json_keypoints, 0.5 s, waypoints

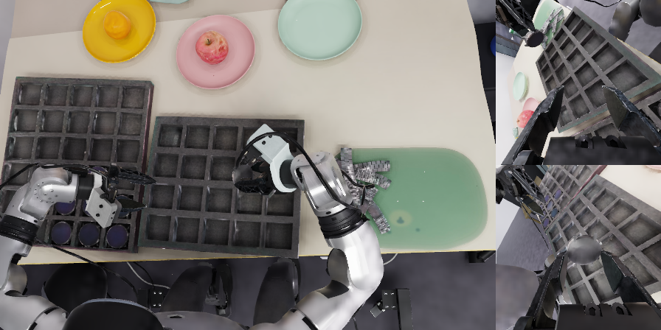R 294 -82 129, 8 79 -60, 71 -47 -52, 48. L 264 121 121, -2 -73 -68, -69 50 -52, 57. Camera 147 -203 867, 22 16 -96, 2 -99 -16
{"right": {"points": [283.8, -176.9, 201.0, 269.9, -65.8, 146.2, 317.9, -97.8, 110.8]}, "left": {"points": [266.3, 208.6, 202.3, 237.3, 140.0, 100.5, 291.0, 101.4, 140.6]}}

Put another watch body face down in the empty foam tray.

{"right": {"points": [296.8, -180.8, 207.2, 300.3, -116.7, 101.9, 338.7, -158.2, 93.4]}, "left": {"points": [254.6, 235.5, 202.9, 226.9, 238.6, 79.9, 280.4, 183.4, 91.0]}}
